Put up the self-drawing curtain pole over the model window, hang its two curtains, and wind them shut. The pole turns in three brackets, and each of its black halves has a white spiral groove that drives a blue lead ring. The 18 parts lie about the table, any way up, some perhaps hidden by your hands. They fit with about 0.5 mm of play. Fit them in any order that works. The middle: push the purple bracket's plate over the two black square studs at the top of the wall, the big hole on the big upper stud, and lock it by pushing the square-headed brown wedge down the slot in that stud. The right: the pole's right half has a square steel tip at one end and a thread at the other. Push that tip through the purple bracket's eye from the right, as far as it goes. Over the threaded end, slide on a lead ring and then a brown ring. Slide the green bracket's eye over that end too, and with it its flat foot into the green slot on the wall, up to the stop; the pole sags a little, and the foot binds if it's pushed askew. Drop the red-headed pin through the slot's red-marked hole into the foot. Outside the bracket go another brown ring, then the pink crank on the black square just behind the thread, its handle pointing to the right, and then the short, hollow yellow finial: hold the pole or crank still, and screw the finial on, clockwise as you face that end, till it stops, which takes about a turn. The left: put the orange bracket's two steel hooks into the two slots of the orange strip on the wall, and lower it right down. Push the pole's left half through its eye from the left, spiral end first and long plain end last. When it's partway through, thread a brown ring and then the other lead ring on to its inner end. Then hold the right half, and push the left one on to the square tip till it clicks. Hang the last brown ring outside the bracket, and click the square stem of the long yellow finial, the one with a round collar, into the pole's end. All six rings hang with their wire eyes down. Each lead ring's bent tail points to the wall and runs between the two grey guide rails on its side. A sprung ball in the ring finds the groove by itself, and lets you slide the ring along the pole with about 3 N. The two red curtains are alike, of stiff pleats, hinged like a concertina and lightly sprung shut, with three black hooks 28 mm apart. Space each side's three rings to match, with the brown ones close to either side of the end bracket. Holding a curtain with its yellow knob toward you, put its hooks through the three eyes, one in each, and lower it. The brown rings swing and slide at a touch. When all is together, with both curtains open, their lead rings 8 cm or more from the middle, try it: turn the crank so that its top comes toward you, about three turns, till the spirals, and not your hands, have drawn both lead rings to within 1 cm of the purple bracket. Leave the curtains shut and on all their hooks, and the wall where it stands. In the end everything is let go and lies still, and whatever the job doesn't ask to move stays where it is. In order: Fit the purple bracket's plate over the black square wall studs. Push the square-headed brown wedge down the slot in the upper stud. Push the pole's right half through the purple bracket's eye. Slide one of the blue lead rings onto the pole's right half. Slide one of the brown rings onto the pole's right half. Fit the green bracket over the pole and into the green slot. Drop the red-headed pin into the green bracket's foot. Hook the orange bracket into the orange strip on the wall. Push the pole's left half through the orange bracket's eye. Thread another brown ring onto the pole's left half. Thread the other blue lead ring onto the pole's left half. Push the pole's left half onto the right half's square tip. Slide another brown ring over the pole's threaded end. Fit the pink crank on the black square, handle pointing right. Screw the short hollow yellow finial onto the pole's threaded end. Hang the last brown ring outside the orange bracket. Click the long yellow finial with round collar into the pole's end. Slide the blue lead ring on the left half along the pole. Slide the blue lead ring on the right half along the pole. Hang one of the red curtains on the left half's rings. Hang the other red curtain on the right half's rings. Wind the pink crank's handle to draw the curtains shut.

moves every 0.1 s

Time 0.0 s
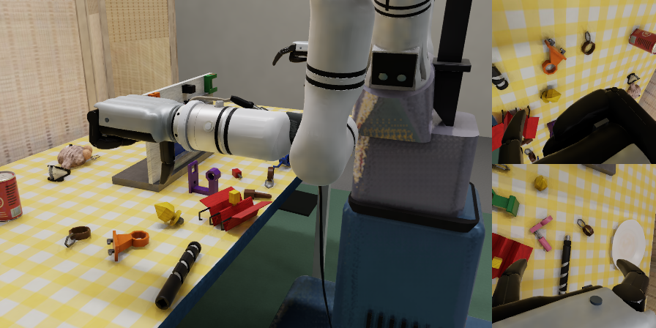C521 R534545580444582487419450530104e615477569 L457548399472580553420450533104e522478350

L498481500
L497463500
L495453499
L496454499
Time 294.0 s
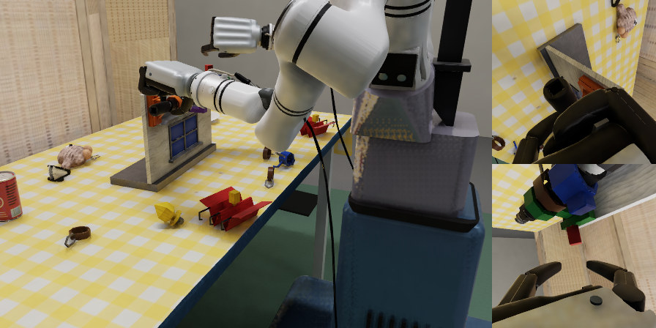C521 R480526530448551569415481451030e540472539 L461544460476576561439440552021e518504363

hold
L501500501500500500514
L501500500500500500508
L501499499500500500519
L501498498500500500517
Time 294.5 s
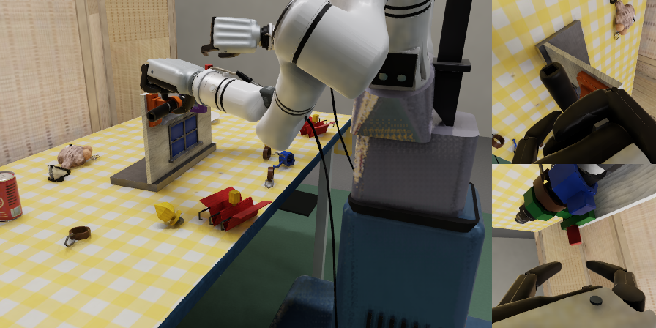C521 R480526530448551569415481451030e540472539 L462543461477575561440439552030e518504362

L499501495499499500509
L498503495
L499499492
L500495489
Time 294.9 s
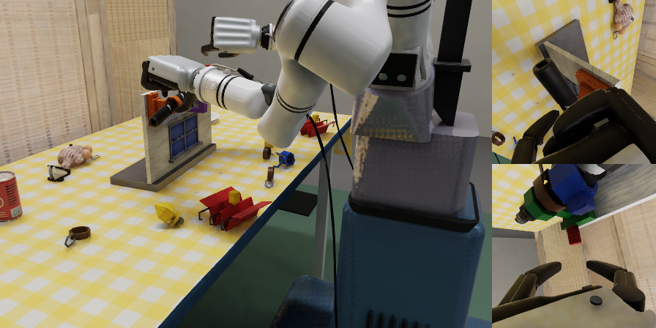C521 R480526530448551569415481451030e540472539 L463541460477575562440439552033e519502361

L502487482
L505481477
L502489483
L498500491
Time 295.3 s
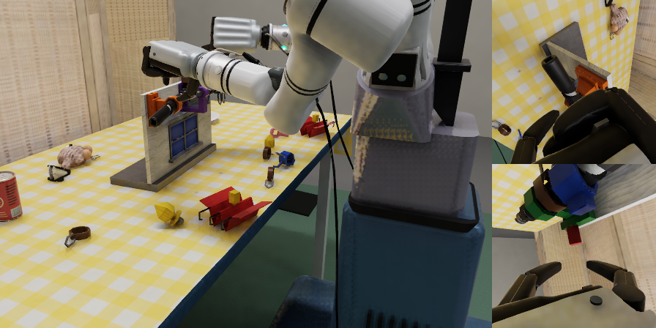C521 R480526530448551569415481451030e540472539 L465534455476575562440439552033e520496356

L497504495
L497504496
L498504496
L498505496
L498505496
L498505496
L498504496
L498504496
L498505496
L498505496
L498505496
L505508503497506501505
L512512511495513503505
L515513515493517504505
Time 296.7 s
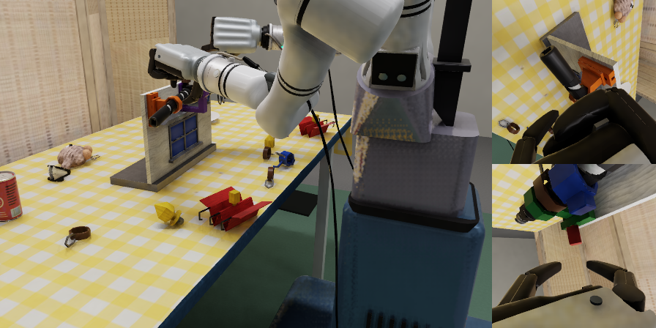C521 R480526530448551569415481451030e540472539 L469537458483577562448439560034e517494357

L514513516493517504505
L514513517492516505505
L515513519492516505505
L516513523491516505505
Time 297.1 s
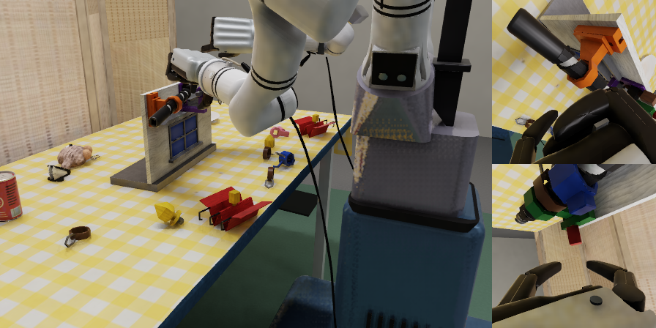C521 R480526530448551569415481451030e540472539 L476541466492582557469443576036e510489362

L516514525490515505505
L509509515494509503500
L509510515494507503505
L513514522492508504505
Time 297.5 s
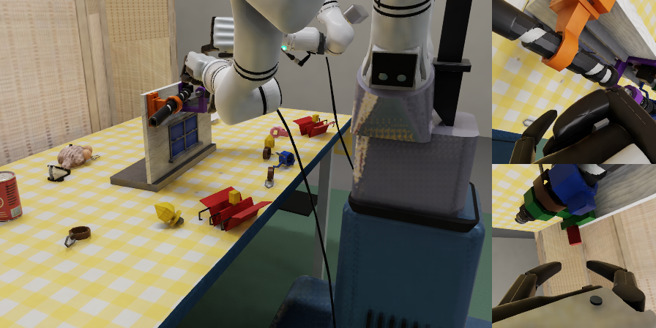C521 R480526530448551569415481451030e540472539 L481545475495587550484450585038e504488367

L514512522493508502505
L515512521493507502506
L516515522492507503506
L521516524492508502505
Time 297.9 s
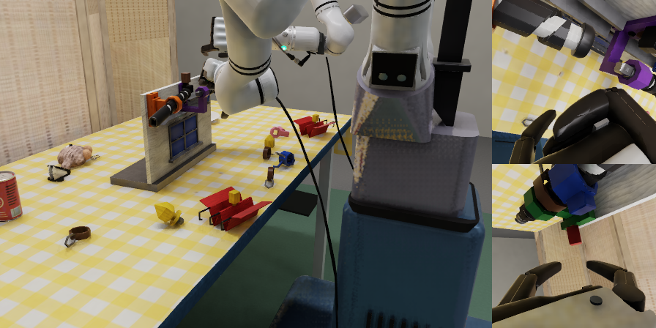C521 R480526530448551569415481451030e540472539 L489551484497591540496460591040e500489374

L520517523493507502506
L521519522494506500506
L520521521495506500505
L519522521495505500505
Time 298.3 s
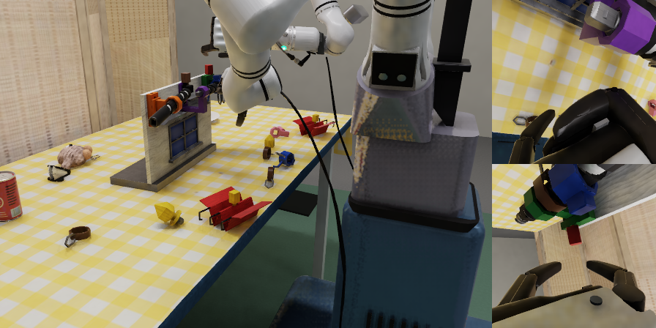C521 R480526530448551569415481451030e540472539 L497558493498594533506467594043e497494382

L518524521495505499500
L519523521496505498500
L517524521496504499500
L517525521496504498500
